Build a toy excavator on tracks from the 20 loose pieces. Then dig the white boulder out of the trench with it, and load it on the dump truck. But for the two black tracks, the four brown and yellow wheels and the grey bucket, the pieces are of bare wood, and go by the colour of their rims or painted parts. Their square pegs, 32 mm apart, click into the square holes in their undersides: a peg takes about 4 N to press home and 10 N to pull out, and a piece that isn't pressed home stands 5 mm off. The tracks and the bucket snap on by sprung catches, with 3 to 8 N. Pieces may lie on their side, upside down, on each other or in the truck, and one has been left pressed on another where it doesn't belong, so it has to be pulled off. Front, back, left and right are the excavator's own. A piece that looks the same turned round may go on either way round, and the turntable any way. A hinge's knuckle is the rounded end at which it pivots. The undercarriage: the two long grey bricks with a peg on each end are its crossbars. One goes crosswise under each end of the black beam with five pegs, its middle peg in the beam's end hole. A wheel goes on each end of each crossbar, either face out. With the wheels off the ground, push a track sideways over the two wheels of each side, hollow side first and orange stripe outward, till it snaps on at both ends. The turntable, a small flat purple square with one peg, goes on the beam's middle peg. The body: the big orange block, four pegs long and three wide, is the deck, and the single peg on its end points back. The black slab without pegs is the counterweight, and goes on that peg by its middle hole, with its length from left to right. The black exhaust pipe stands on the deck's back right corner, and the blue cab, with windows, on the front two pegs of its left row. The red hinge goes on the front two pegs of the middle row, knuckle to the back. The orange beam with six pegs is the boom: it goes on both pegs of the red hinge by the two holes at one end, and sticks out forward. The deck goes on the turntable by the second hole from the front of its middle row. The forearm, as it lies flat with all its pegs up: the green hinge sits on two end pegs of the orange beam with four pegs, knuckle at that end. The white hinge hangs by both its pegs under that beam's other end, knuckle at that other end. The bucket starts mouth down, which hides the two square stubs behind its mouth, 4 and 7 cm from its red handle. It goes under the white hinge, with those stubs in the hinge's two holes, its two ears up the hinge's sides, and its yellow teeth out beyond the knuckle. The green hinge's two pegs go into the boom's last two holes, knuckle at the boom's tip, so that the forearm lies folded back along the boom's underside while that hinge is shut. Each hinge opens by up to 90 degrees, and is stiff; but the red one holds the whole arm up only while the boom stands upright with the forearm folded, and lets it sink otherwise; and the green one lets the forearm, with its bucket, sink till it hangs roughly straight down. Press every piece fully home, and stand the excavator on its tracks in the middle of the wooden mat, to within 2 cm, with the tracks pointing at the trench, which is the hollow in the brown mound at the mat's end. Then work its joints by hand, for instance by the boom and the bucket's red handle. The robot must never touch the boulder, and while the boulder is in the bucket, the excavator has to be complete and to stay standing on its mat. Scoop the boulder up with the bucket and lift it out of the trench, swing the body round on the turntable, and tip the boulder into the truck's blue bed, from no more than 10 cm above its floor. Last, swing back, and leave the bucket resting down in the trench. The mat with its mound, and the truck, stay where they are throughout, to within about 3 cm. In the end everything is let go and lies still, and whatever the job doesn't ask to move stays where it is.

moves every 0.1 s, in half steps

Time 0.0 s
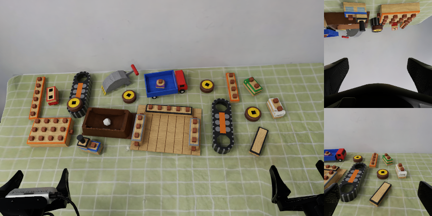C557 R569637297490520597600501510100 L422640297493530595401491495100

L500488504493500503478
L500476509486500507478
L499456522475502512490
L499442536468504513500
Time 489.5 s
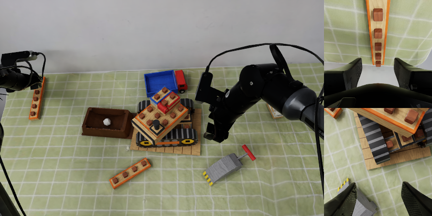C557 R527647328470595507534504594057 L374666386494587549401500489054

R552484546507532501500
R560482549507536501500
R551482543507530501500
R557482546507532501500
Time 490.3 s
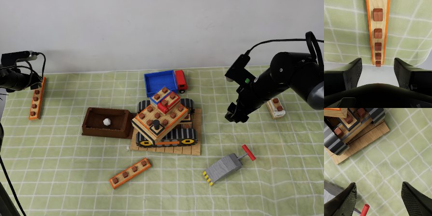C557 R544646340474595518564502577057 L374666386494587549401500489054

R560492543504530500500
R563494546504530500500
R569496547504532500500
R563496546504530500500
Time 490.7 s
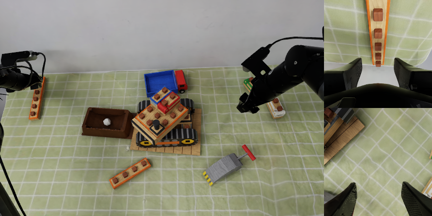C557 R555646346478595523576502565057 L374666386494587549401500489054

R567498548506532499500
R571500553506532499500
R572502555506532499500
R568508561506528499500
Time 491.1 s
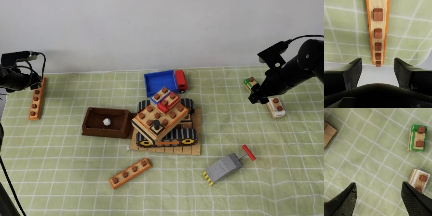C557 R565647353482595527586502551057 L374666386494587549401500489054

R563516568506524499500
R558520572506522499500
R542528575504514500500
R529534577504508500500
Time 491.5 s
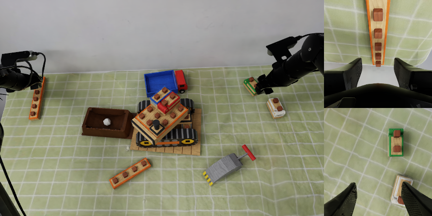C557 R573653364485594529591502541057 L374666386494587549401500489054

R519536573506504499500
R512526554
R510520544
R511518541
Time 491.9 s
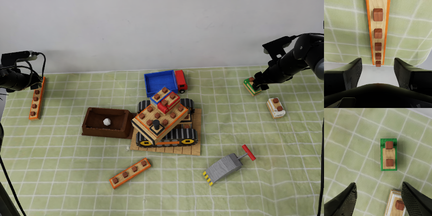C557 R574659371485594529591502541057 L374666386494587549401500489054

R510516540
R508514536
R507510530
R508506527
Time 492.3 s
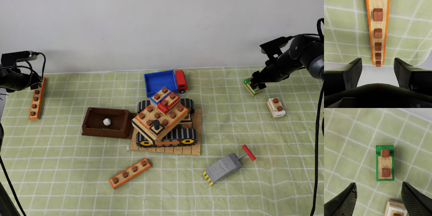C557 R574663375485594529591502541057 L374666386494587549401500489054

R507504523
R507502523
R507502523
R507502523
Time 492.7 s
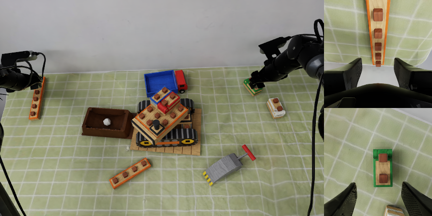C557 R575665377485594529591502541057 L374666386494587549401500489054

R506498517
R506494513
R505492511
R505490511
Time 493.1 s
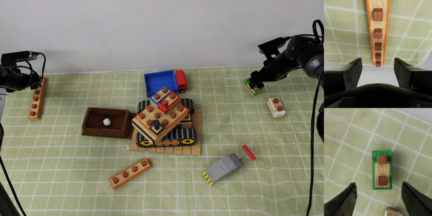C557 R575666378485594530591502541057 L374666386494587549401500489054

R505490511
R504492509
R505496506
R504498503
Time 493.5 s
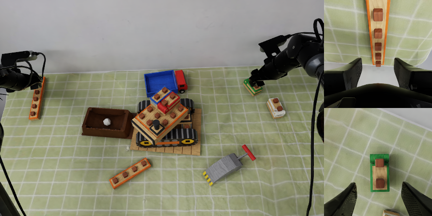C557 R575665380486594531591501540057 L374666386494587549401500489054

hold
hold
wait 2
R497512504
R497524508
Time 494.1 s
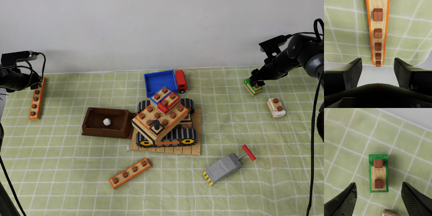C557 R575666380486594532592500540057 L374666386494587549401500489054

R495538513
R493542514
R492538515
R492522511
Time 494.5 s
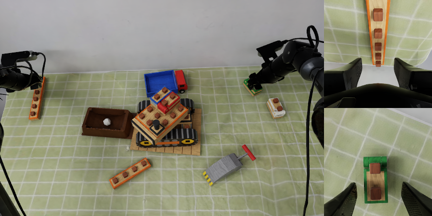C557 R576673382486594531592500539057 L374666386494587549401500489054

R491516509
R491512509
R491514509
R488516508
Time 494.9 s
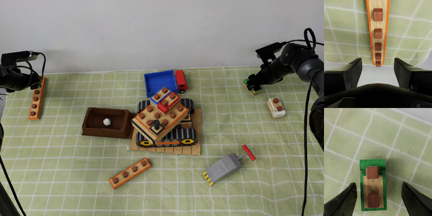C557 R576675383487594531592500539057 L374666386494587549401500489054

R489512505
R487510506
R488510508
R488510508
